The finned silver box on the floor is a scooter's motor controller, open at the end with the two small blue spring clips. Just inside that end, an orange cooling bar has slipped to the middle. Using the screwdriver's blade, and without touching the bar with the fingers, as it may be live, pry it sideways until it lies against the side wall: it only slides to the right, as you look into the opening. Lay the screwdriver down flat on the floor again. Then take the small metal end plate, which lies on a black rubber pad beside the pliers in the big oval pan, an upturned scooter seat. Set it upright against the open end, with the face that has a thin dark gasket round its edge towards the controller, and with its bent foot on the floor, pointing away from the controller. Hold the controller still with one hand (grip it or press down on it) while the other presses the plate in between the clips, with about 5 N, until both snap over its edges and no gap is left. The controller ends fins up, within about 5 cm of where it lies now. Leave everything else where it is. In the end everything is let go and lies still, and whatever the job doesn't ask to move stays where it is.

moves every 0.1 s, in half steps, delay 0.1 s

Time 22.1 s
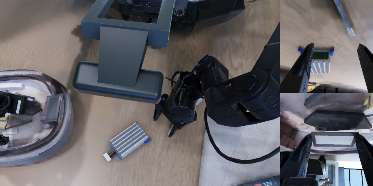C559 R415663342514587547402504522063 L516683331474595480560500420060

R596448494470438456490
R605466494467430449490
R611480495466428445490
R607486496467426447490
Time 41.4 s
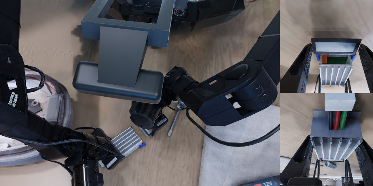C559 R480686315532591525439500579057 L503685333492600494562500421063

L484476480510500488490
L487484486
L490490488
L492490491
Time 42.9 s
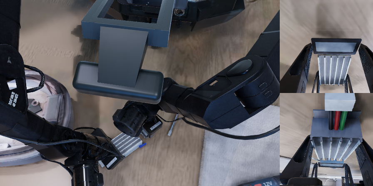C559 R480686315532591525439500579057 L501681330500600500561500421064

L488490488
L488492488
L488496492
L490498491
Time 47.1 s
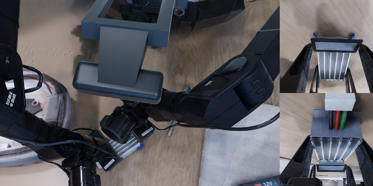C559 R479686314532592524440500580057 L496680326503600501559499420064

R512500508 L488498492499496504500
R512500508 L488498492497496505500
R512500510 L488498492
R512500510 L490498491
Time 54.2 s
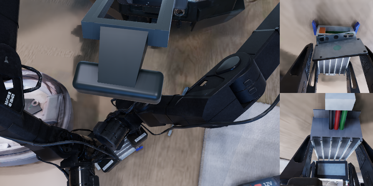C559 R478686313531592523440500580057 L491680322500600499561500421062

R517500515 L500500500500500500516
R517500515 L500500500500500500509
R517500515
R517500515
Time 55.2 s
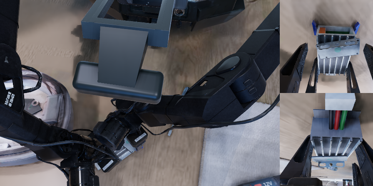C559 R478686313531592523440500580057 L491680322499600499562500421078

R517500515 L507494503485486517500
R517500515 L508494501481484519500
R517500515 L511494504481484518500
R517500515 L511494504483486517500
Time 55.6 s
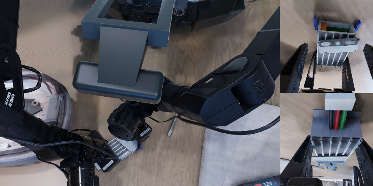C559 R478686313531592523440500580057 L491679322487598487569499427078

R517500515 L509496503485486517500
R517500515 L509498505484488515500
R517500515 L507500505491494510500
R517500515 L506504509
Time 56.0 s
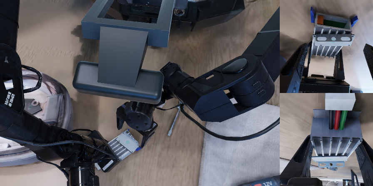C559 R478686313531592523440500580057 L492678322478594474575500434078

R517500515
R517500515
R517500515
R517500515
R517500515
R517500515
R517500515
R517500515
R517500515
R517500515
R517500515
R517500515 L493502497505498495509
R517500515 L489506494510498490509
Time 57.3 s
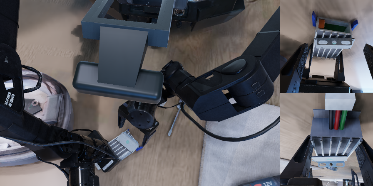C559 R478686313531592523439500580057 L493678323478594475575500434080

R517500515 L482508487518498485505
R517500515 L475508482523498482500
R517500515 L474506480514498487500
R517500515 L479508481505500493500
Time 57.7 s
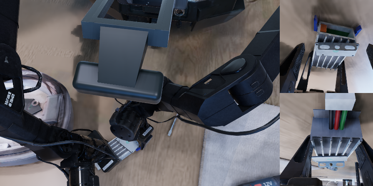C559 R478686313531592523439500580057 L490681320489599487577501436086

R517500515 L490514502503502495500
R517500515 L495512507
R517500515 L497506505
R517500515
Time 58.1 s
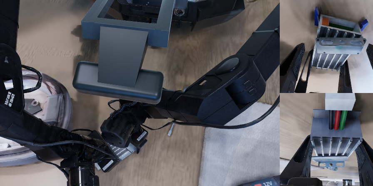C559 R478686313531592523439500580057 L488682320491599489576500436086

R517500515
R517500515 L499500506
R517500515 L499500506
R517500515
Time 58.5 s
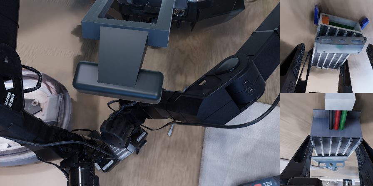C559 R478686313531592523439500580057 L488683319491599489577500436086

R517500515
R517500515
R517500515
R517500515
R517500515
R517500515
R517500515
R517500515 L500500500500500500460
R517500515 L500500500500500500460
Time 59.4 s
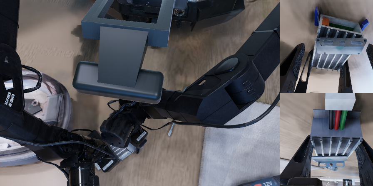C559 R478686313531592523439500580057 L488683320491599489576500436079

R517500515 L500500498500500500460
R517500515 L500500500500500500460
R517500515 L500500500500500500460
R517500515 L500500500500500500460
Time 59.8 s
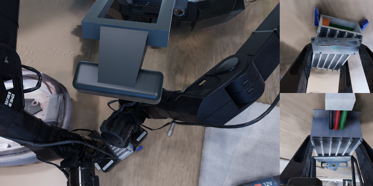C559 R478686313531592523439500580057 L488683320491599489576500435063

R517500515
R517500515
R517500515
R517500515
R517500515 L502494500499502504490
R517500515 L502488500495504507490
R517500515 L509488505488508512490
R517500515 L513488506481512519490
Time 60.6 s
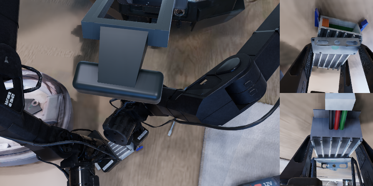C559 R478686313531592523439500580057 L488682320488598486575500434063

R517500515 L523496514478516524490
R517500515 L531508517476516524490
R517500515 L536512520474516525490
R517500515 L533514527476518524490
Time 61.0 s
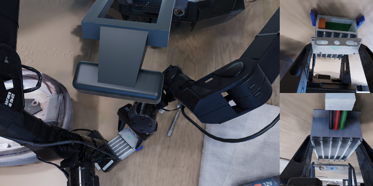C559 R478686313531592523439500580057 L491681321468590472567501426063

R517500515 L529514526481514519490
R517500515 L523510516486510515490
R517500515 L511504504491506508490
R517500515 L506500499
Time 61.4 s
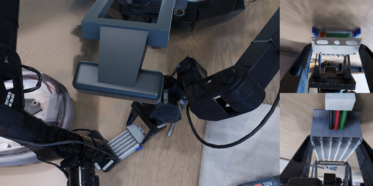C559 R478686313531592523439500580057 L495683325453581465560500420063

R517500515
R517500515
R517500515
R517500515
R517500515
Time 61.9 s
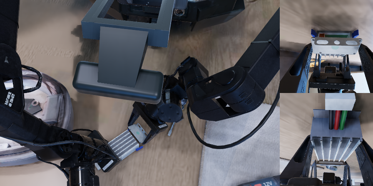C559 R478686313531592523439500580057 L496683325453581465559499420063

R517500515
R517500515
R517500515
R517500515
R517500515
R517500515
R517500515 L498502498500500500509
R517500515 L495504497
R517500515 L495508495
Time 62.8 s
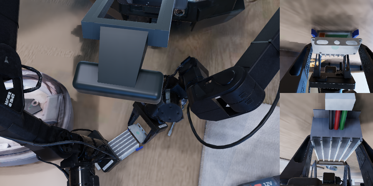C559 R478686313531592523439500580057 L496683325453581465559499419063

R517500515 L493508493
R517500515 L493510495
R517500515 L493510497
R517500515 L495510497
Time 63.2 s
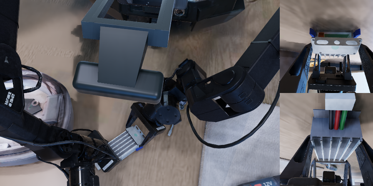C559 R478686313531592523439500580057 L494684324453580464559499420064

R517500515 L495510497
R517500515 L493510495
R517500515 L493510493
R517500515 L493508493
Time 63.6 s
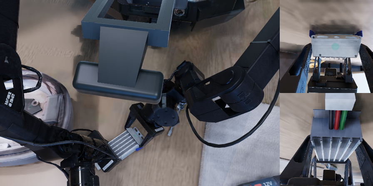C559 R478686313531592523439500580057 L493685323453581465559499419064

R517500515 L493506495
R517500515 L495504495
R517500515 L497502496
R517500515 L497502496
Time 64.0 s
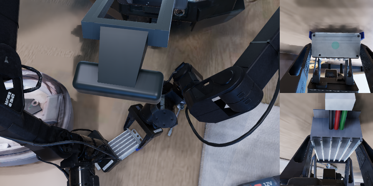C559 R478686313531592523439500580057 L493686323453581465559499419064

R517500515 L497502496
R517500515 L497502496
R517500515
R517500515
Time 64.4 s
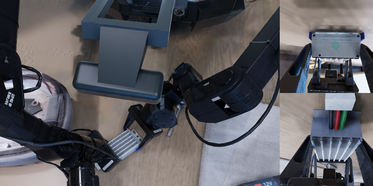C559 R478686313531592523439500580057 L493686323453581465559499419064

R517500515
R517500515
R517500515
R517500515
R517500515
R517500515
R517500515 L500498498500498500515
R517500515 L500498498500498500515
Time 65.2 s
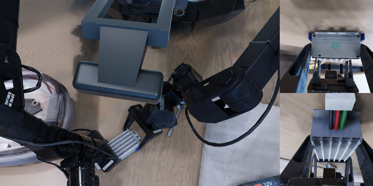C559 R478686313531592523439500580057 L492686323453581465559499419067

R517500515 L503500504502500500508
R517500515 L503502506
R517500515 L503502504
R517500515
R517500515 L508502509505500493500
R517500515 L515502514510500486500
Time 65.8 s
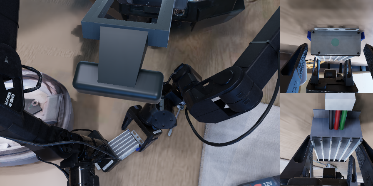C559 R478686313531592523439500580057 L492686323453581465560499420078

R517500515 L521502515513500482500
R517500515 L520498513515500481500
R517500515 L518498513513500483500
R517500515 L516498511512502486500
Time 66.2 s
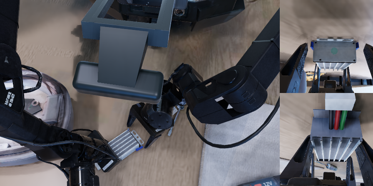C559 R478686313531592523439500580057 L497687326464589473560499420078

R517500515 L509498507507502493500
R517500515
R517500515
R517500515
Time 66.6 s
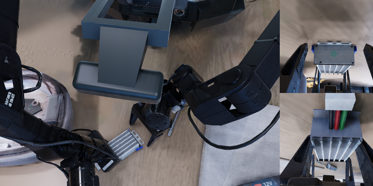C559 R478686313531592523439500580057 L499687327468592477559500419078

R517500515
R517500515
R517500515
R517500515
R517500515
R517500515
R517500515
R517500515
R517500515
R517500515 L498502500500500500460
R517500515 L496502501500500500460
R517500515 L496504501500500500467
R517500515 L494504499500500500486
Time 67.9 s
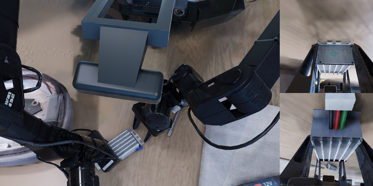C559 R478686313531592523439500580057 L499687327469592477559500419040

R517500515 L493506495500500500495
R517500515 L491506497
R517500515 L489506498
R517500515 L489506498
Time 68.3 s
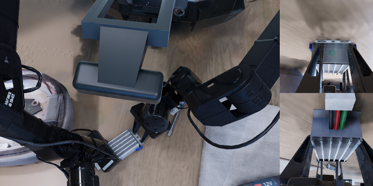C559 R478686313531592523439500580057 L497688325469592476559500419031

R517500515 L489504496
R517500515 L489502494
R517500515 L489498494
R519500517 L488496492
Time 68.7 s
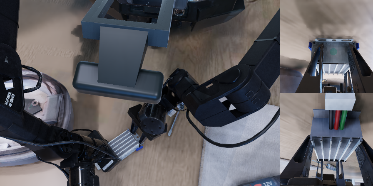C559 R478686313531592523439500580057 L496688325469592477559500419031

R519500517 L486494490
R519500517 L484492489
R519500519 L483492487
R519500519 L483490483
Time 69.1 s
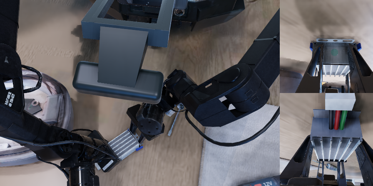C559 R478686313531592523439500580057 L495688325471593478558499419031

R519502519 L483490483497498505500
R519502519 L485490484497496505500
R519500519 L485490484497496507500
R519500519 L485490484497498507500
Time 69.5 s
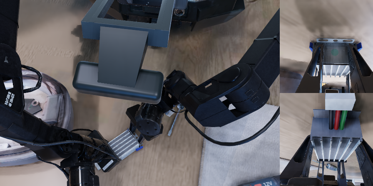C559 R478686313531592523440500580057 L495688325472594479558499419031

R519502519 L485490484497498505500
R519502519 L487492484495498505500
R519500519 L489492486497498505500
R519500519 L492494491
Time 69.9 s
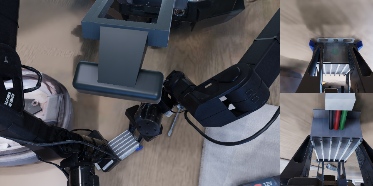C559 R478686313531592523440500580057 L494688324471593478559499419031

R519502519 L492494491
R519502519 L492494491
R519502519 L492494491
R519500519 L492494491
R519500519 L495494493
R519502519 L495494493
R519500519 L493494493
R519502519 L493494493
R519502519 L495494493
R519500519 L493494493
R519500519 L493494493
R517500517 L502494502
R517500515 L514494510
R515500514504498497490 L530480511
R512500510 L549472512501500496500
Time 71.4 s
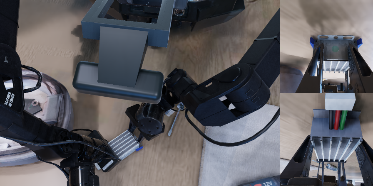C559 R478686313531592523440500580057 L494686324468592476560500420031

R510500509502498498490 L563462510506502489500
R509498507 L571458512510504486500
R507498505500500498490 L565462513510504486500
R507498505 L557472515510504486500
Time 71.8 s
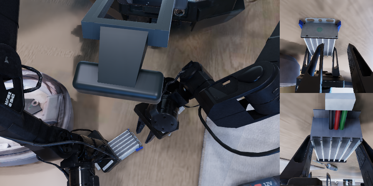C559 R478686313531592523440500580057 L501675320468591475561500421030

R507498505 L541494523508506488500
R505498503 L529508526508506488500
R505498503 L523518530508506488500
R505498503 L523518530507506491500
